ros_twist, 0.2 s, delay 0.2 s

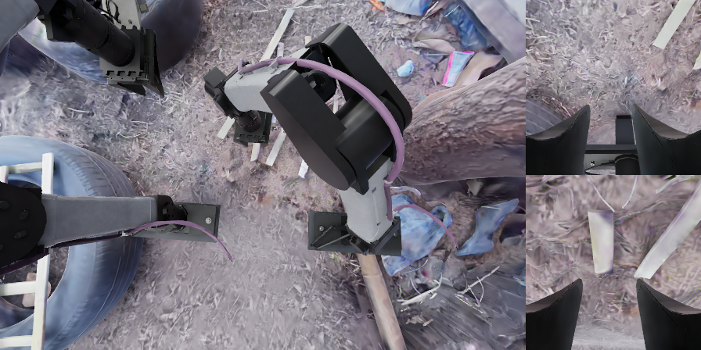R 236 45 54, 8 -11 -99, -8 -99 10, 51. L 287 266 248, 24 0 -97, 0 -100 0, 41. Camera 45 -15 639, 16 5 -99, 6 -100 -4

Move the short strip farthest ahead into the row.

right_twist: {linear: {x: 0.001, y: -0.002, z: 0.001}, angular: {x: 0.00, y: 0.00, z: 0.00}}
right_gripper: {position: 0.052}
left_twist: {linear: {x: -0.022, y: 0.021, z: -0.001}, angular: {x: 0.00, y: -0.01, z: 0.01}}
left_gripper: {position: 0.041}
